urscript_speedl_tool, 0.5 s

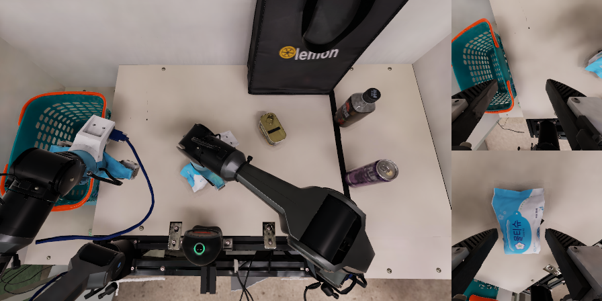R -65 637 133, -4 100 2, 58 4 -82, 92. L -304 536 133, -17 93 32, 93 26 -28, 91. Camera 834, -1 96 28, 100 1 0

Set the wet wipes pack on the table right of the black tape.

speedl(in_tool([0.001, 0.003, 0.023, -0.05, 0.02, 0.00]), a=5) # right
rq_move(11) # right
speedl(in_tool([0.000, 0.000, 0.000, 0.00, 0.00, 0.00]), a=5) # left
rq_move(0) # left
